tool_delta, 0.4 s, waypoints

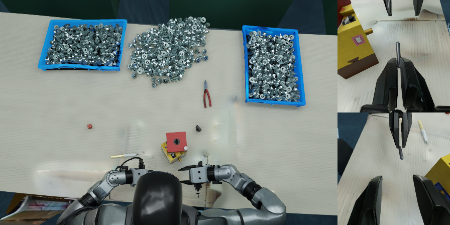R 56 1067 108, -88 48 -1, -6 -10 99, 33. L -28 1085 112, 91 40 10, 5 12 -99, 4. Camera 1158, 1 95 31, 100 -1 0

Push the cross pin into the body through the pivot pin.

R500500500500500500501 L502508509493500501496
